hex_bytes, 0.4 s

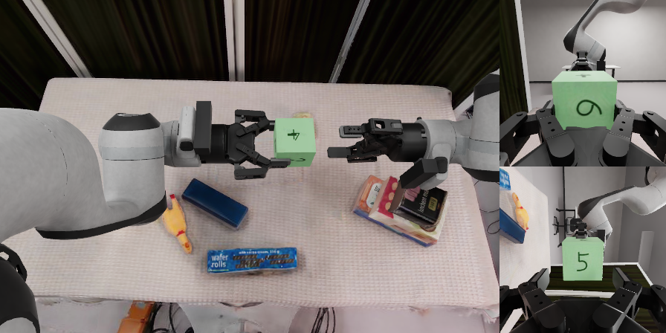R 178 585 288, -100 1 -1, -1 -100 -1, 85. L 76 586 285, 100 -1 1, 1 0 -100, 64. Camera 852, 2 93 38, 100 -2 0

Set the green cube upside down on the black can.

80082AA3F8017FF7FC000800800800800800800B9D
